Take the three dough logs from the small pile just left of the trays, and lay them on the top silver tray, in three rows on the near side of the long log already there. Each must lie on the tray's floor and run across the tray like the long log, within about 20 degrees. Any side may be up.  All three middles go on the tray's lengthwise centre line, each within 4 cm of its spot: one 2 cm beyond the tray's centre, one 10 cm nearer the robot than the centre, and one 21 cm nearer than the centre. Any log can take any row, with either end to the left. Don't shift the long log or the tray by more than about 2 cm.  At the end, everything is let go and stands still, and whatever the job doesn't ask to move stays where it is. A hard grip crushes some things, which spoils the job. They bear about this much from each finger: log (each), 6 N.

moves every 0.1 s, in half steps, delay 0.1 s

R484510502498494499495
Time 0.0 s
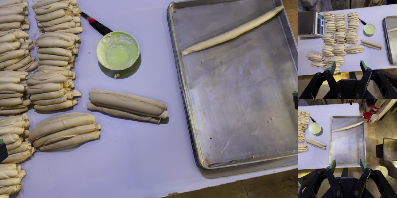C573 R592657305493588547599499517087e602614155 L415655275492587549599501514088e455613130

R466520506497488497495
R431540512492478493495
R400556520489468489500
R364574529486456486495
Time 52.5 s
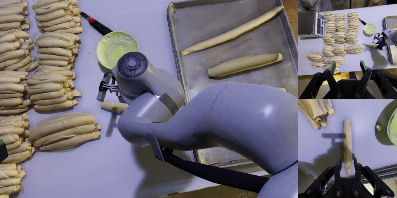C573 R493741319500600500521500598046e562603255 L415655275492587549599501514088e455613130

hold
R500508500
R499516497
R499518497
R498520499
R497530501
R497538503
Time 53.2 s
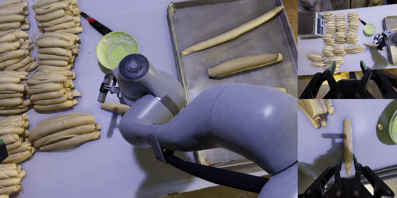C573 R494742318500600500521500598046e562603255 L415655275492587549599501514088e455613130

R496550505
R495560509
R494560510
R493558512
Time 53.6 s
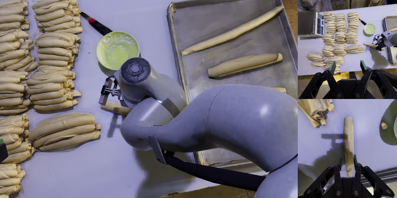C573 R494745317499600499522501598046e561604256 L415655275492587549599501514088e455613130

R494548515
R495540518
R495536518
R495536518
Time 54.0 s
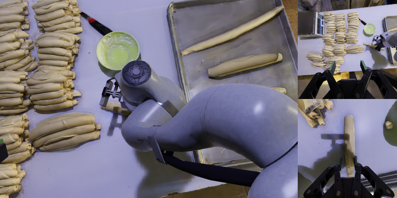C573 R494748316499600499522501598046e560606258 L415655275492587549599501514088e455613130

R496536516
R496536516
R495534513
R495532513
R494524510
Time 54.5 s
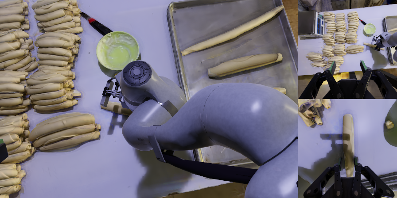C573 R494751317499600499522501598046e559607259 L415655275492587549599501514088e455613130

R493512506
R494498504
R500500500
R500500500
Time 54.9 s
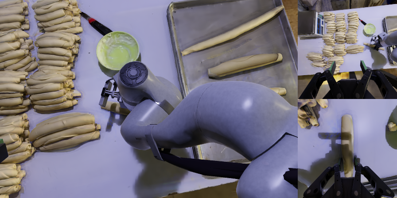C573 R493753318500600499521501598046e558609261 L415655275492587549599501514088e455613130

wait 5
R503500499500500500493
R503500499500500500493
R503500499500500500493
R506502496
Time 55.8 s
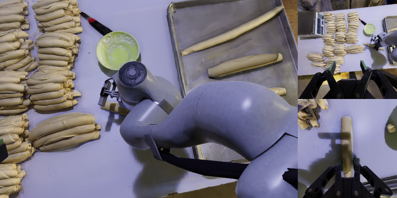C573 R492753319500600500521500598040e557609260 L415655275492587549599501514088e455613130

R506502496
R506502496
R506502496
R506502496
R506502496
R506502496
R506502496
R506502496
R506502496
R506502496
R506502496
R506502496
R506502496
R506502496
R506498496
R506492496
R512482496
R517470494
R517450494
R520430493
R520404493
R518380492
R517376489
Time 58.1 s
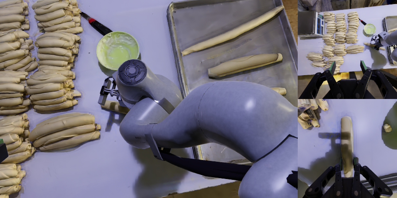C573 R493750320500600500521499598040e559608259 L415655275492587549599501514088e455613130

R515384484
R512408479
R513430477494500504500
R514450475494500504500
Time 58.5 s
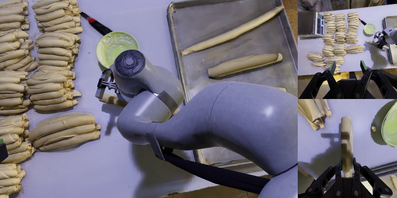C573 R493738321501600502522498598040e562603255 L415655275492587549599501514088e455613130

R514460475494498504500
R514464475494498504500
R514464475494498504500
R513462477494498504500
R513462477495498502500
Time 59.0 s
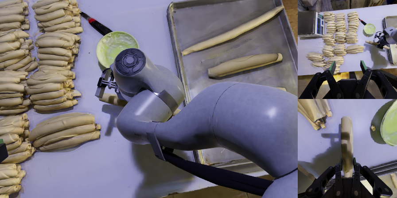C573 R493737321501600501522499597040e563602254 L415655275492587549599501514088e455613130

R511462483
R508466490
R504474495
R501486498
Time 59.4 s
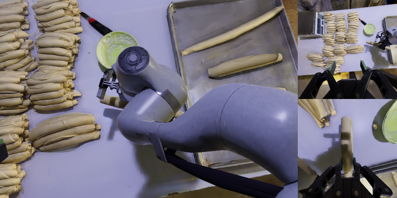C573 R494734318500600499521501598040e565600252 L415655275492587549599501514088e455613130

hold
R497504503
R496508505
R496506505
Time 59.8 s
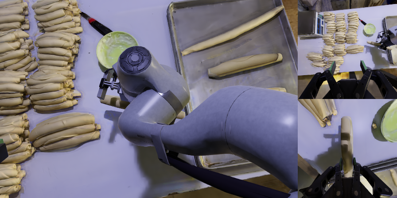C573 R495732317500600499521501598040e566599250 L415655275492587549599501514088e455613130

R496506505
R496506505
R496506505
R496506505
R496506505
R496506505
R494504504
R493502506
R493500506
R496500505
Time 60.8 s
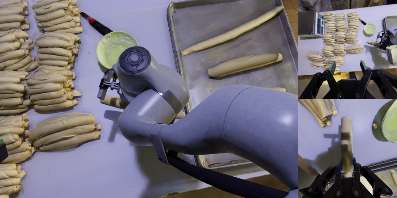C573 R495733318500600499521501598040e565599251 L415655275492587549599501514088e455613130

hold
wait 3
R513498499
R526496495
R553492490500494500500
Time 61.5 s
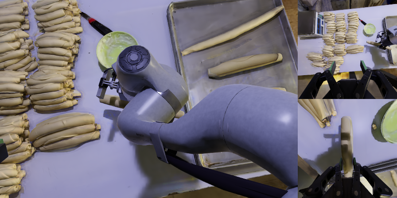C573 R495733318500600499521501598040e565600251 L415655275492587549599501514088e455613130

R577488484500488500500
R610480476501482503500
R633470467503478503500
R658466458504474501500
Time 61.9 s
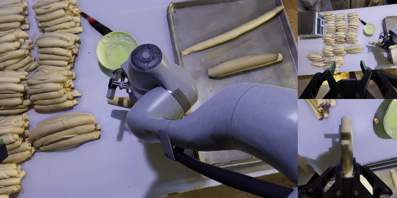C573 R503734319500600498515502599040e568598250 L415655275492587549599501514088e455613130

R674466449504472500500
R682470446504470500500
R682474444504470501500
R680478443504470501500
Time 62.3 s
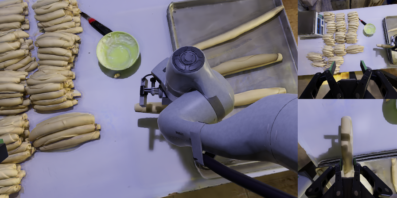C573 R526732315500600497501503600040e577592242 L415655275492587549599501514088e455613130

R678480444506470502500
R676480443506470502500
R672482444506470502500
R670482443506476502500
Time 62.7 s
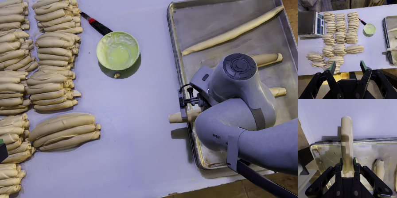C573 R553732311501600497485503599040e585588231 L415655275492587549599501514088e455613130

R666482446506480502500
R652492449506488500500
R638502452506492500500
R601524460505494498500
